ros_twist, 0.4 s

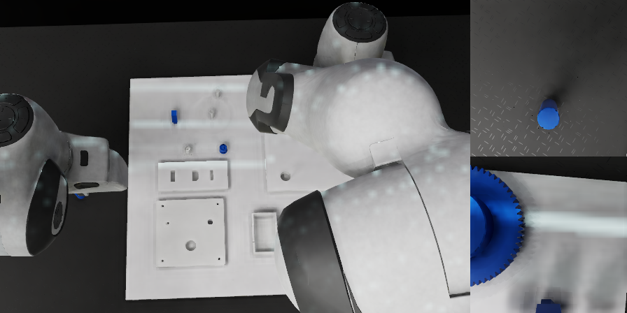R 556 -205 29, -1 0 -100, 7 -100 0, 30. L 420 218 95, 0 0 -100, 0 -100 0, 35. Camera 147 -23 1006, 32 -2 -95, -6 -100 0

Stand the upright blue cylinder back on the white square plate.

right_twist: {linear: {x: 0.000, y: 0.001, z: 0.001}, angular: {x: 0.00, y: 0.00, z: 0.00}}
right_gripper: {position: 0.030}
left_twist: {linear: {x: 0.023, y: -0.001, z: -0.059}, angular: {x: 0.00, y: 0.00, z: 0.00}}
left_gripper: {position: 0.034}
